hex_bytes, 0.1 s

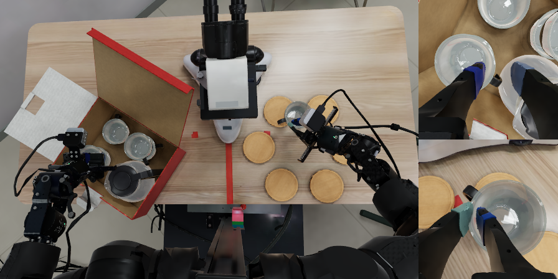R 166 839 160, -64 63 44, 57 1 82, 5. L -357 795 70, 3 92 38, 100 -2 -3, 27. Camera 926, -7 99 14, 100 7 0

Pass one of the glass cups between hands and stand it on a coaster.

7F07FA8007F97FA805FFF8017F9800800800800B9A
